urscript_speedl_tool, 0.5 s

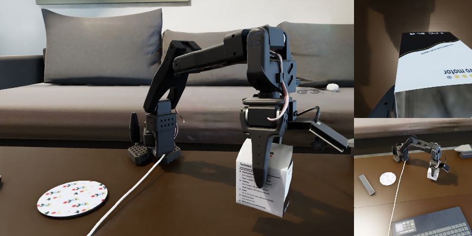R 108 140 291, 5 99 -9, -57 -5 -82, 37. Camera 220, 0 25 97, 100 0 0

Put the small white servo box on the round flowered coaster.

speedl(in_tool([-0.204, 0.081, -0.034, -0.03, -0.09, 0.87]), a=5)
rq_move(185)
